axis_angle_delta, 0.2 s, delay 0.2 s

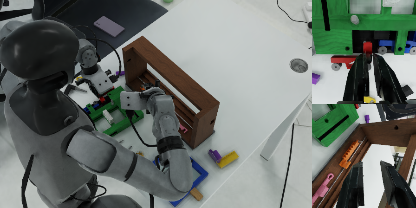R 279 -14 144, 38 68 -63, 45 46 77, 24. L 213 138 40, -4 -25 -97, -99 17 0, 9. Camera -168 -475 1054, 40 38 -84, 69 -72 0

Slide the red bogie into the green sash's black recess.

right position: 0.0 0.0 0.0; gripper: 2.4
left position: 0.1 -0.3 -0.4; rotation: -0.42 -0.90 0.12 0.3; gripper: 0.0
